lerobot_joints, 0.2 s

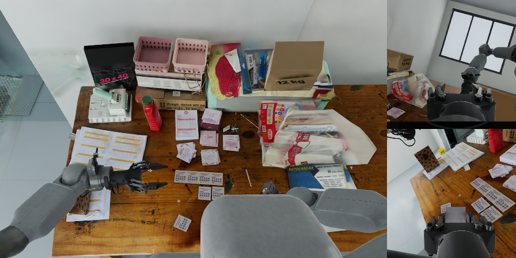R joints 44 25 -121 123 85 -3 -10, 308 -61 133, 14 74 -66, 80 -48 -36, 50. L joints 18 -17 42 -95 -82 -13 68, 364 130 315, 3 -100 8, -96 -1 29, 69. Camera -20 52 1297, 49 -1 -87, -1 -100 1
{"right_j1.pos": 43.6, "right_j2.pos": 24.7, "right_j3.pos": -121.2, "right_j4.pos": 122.5, "right_j5.pos": 84.8, "right_j6.pos": -3.5, "right_j7.pos": -10.0, "right_grip.pos": 56, "left_j1.pos": 18.3, "left_j2.pos": -17.0, "left_j3.pos": 41.7, "left_j4.pos": -94.8, "left_j5.pos": -81.5, "left_j6.pos": -13.2, "left_j7.pos": 67.5, "left_grip.pos": 78}

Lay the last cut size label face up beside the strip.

{"right_j1.pos": 42.5, "right_j2.pos": 23.6, "right_j3.pos": -120.3, "right_j4.pos": 120.8, "right_j5.pos": 84.9, "right_j6.pos": 0.9, "right_j7.pos": -14.8, "right_grip.pos": 43, "left_j1.pos": 19.6, "left_j2.pos": -17.3, "left_j3.pos": 42.7, "left_j4.pos": -95.1, "left_j5.pos": -81.0, "left_j6.pos": -13.4, "left_j7.pos": 66.5, "left_grip.pos": 78}
